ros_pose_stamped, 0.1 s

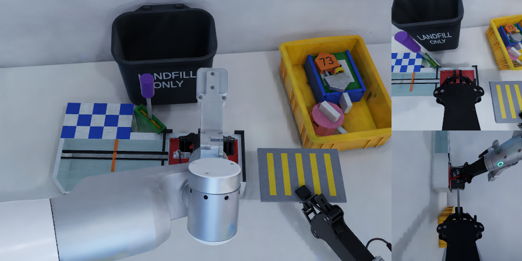R 453 -203 105, 85 52 0, -1 0 100, 6. L 566 -51 115, 73 -2 -68, -5 -100 -3, 8. Camera 203 -19 744, 51 -2 -86, -4 -100 0
right_pose: {position: {x: 0.4531, y: -0.2034, z: 0.1049}, orientation: {x: 0.344, y: 0.617, z: 0.616, w: 0.349}}
right_gripper: {position: 0.0060}
left_pose: {position: {x: 0.5658, y: -0.0512, z: 0.1148}, orientation: {x: -0.916, y: 0.030, z: -0.400, w: 0.002}}
left_gripper: {position: 0.0079}

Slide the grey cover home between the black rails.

right_pose: {position: {x: 0.4532, y: -0.2035, z: 0.1048}, orientation: {x: 0.344, y: 0.617, z: 0.616, w: 0.348}}
right_gripper: {position: 0.0000}
left_pose: {position: {x: 0.5646, y: -0.0510, z: 0.1057}, orientation: {x: -0.921, y: 0.033, z: -0.388, w: -0.003}}
left_gripper: {position: 0.0000}
